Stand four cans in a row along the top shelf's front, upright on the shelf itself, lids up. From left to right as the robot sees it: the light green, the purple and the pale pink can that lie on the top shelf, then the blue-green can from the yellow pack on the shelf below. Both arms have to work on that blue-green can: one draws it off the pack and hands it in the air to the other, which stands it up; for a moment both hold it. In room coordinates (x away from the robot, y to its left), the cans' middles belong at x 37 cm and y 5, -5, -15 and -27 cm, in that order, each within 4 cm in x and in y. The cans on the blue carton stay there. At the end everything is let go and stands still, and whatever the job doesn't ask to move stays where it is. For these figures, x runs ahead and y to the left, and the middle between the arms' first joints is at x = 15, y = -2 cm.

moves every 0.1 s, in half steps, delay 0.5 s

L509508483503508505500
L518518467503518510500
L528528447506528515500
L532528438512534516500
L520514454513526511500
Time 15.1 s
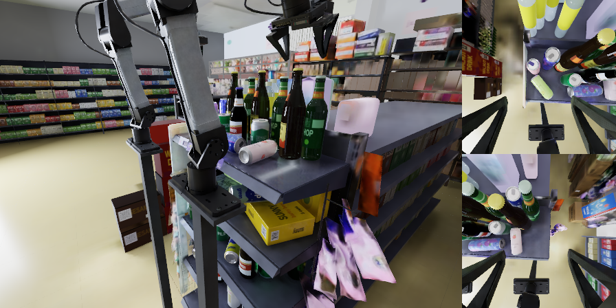C519 R541487392536588530563501422098 L456487499537589528562498422098

L519514457515526510500
L521520451519530512500
L519518457515526510500
L517520458516526512500
L522522453516530512500
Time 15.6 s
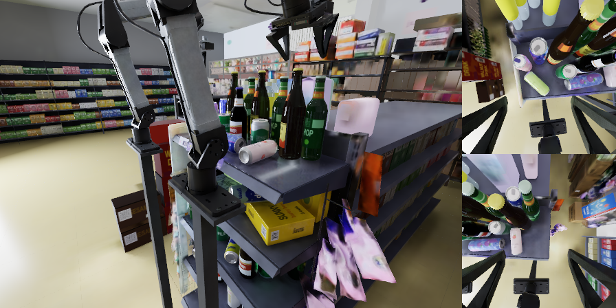C519 R541487392536588530563501422098 L463495488533592521546504411098

L519518457515526510500
L519520457515526510500
L521526451515528510500
L519526457514524508500
L519530457515526510500
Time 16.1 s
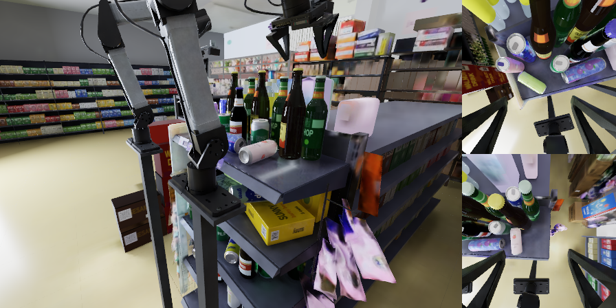C519 R541487392536588530563501422098 L468501476528594519524513404098

L523534452516528512500
L522532458513524511500
L523536455513524511488
L524536449515528510488
L522534453513526511494
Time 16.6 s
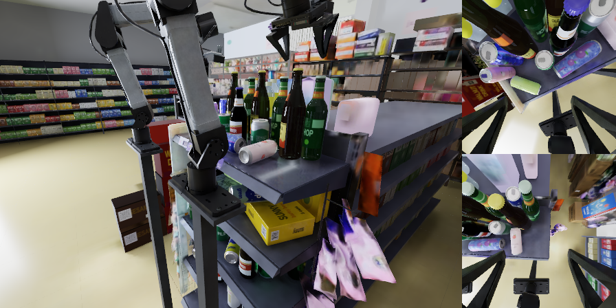C519 R541487392536588530563501422098 L471506467525595520505520402098

L520538454513526511500
L523540448515528510500
L521538451515526510500
L522542450515528510500
L525544451517530509500
